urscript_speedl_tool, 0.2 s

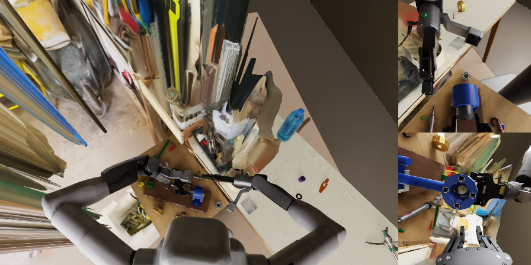R 38 1070 334, -97 13 19, -15 -98 -14, 22. L -40 1098 281, 61 77 -16, -25 0 -97, 35. Camera 1202, 1 88 47, 100 -1 0

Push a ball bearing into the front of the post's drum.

speedl(in_tool([0.000, 0.000, 0.000, 0.00, 0.00, 0.00]), a=5) # right
rq_move(179) # right
speedl(in_tool([0.002, 0.004, 0.001, 0.00, 0.00, 0.00]), a=5) # left
rq_move(255) # left
